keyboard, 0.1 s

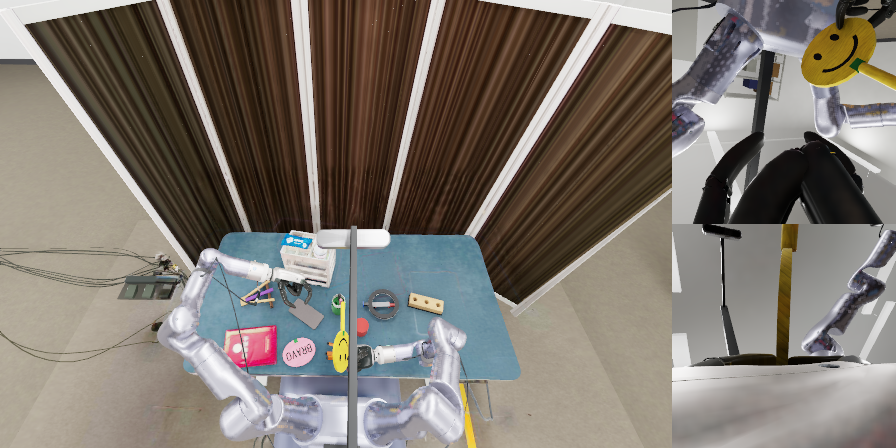R 33 1010 230, -39 -91 -15, -91 36 20, 6, tips -11 100 104, -30 104 136, -31 74 86, -43 74 67, -58 71 57. L -116 882 361, 43 18 -89, 87 17 46, 31, tips 20 95 118, 44 117 142, 34 77 77, 47 83 63, 62 81 51. Camera 1289, 0 79 62, 100 0 0

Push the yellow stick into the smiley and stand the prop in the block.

R> d8 f1 w5 k3 e1 j2 x6 L> z5
